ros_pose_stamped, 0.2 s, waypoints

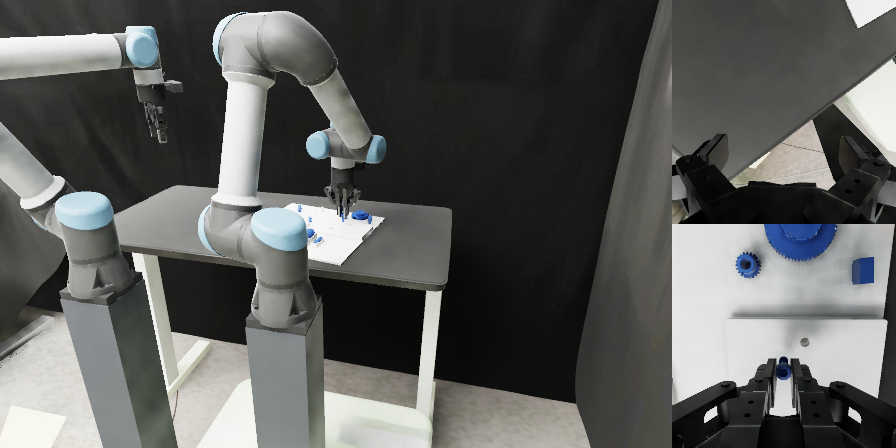R 511 -270 68, 0 0 -100, -19 -98 0, 11. L 330 253 326, 2 1 -100, -67 -74 -3, 85. Camera -807 -576 585, 90 22 -38, 24 -97 -1
right_pose: {position: {x: 0.5112, y: -0.2695, z: 0.0676}, orientation: {x: 0.996, y: -0.094, z: 0.002, w: 0.000}}
right_gripper: {position: 0.0114}
left_pose: {position: {x: 0.3303, y: 0.2532, z: 0.3264}, orientation: {x: -0.934, y: 0.357, z: -0.008, w: 0.011}}
left_gripper: {position: 0.0850}

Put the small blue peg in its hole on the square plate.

right_pose: {position: {x: 0.5012, y: -0.2510, z: 0.0714}, orientation: {x: 0.996, y: -0.094, z: 0.002, w: 0.000}}
right_gripper: {position: 0.0000}
